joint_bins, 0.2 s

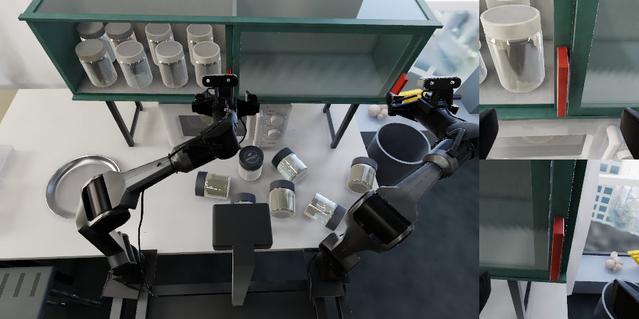R joints -55 79 -77 61 58 -71, 346 -478 381, 93 0 -38, 0 -100 0, 98. L joints -59 97 -98 64 67 -73, 347 10 381, 93 -2 -37, -2 -100 1, 98. Camera -197 -5 918, 54 -3 -84, -1 -100 2

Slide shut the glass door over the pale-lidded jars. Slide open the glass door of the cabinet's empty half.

139 137 126 130 115 127 147 136 139 117 126 126 132 147
